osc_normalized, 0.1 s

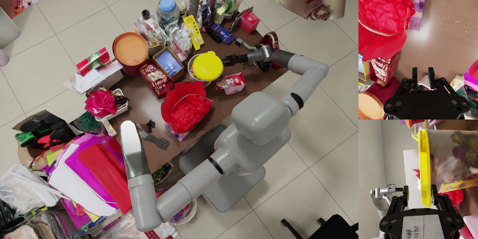R 419 -280 175, 47 88 -3, -6 0 -100, 39. L 329 289 290, 10 -32 -94, -28 90 -34, 19. Camera 8 364 1467, 22 -17 -96, -62 -78 0

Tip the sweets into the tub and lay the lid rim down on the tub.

[-0.001, 0.005, -0.003, 0.000, 0.000, 0.000, -0.14, 0.000, 0.000, 0.000, 0.000, 0.000, 0.000, 0.46]
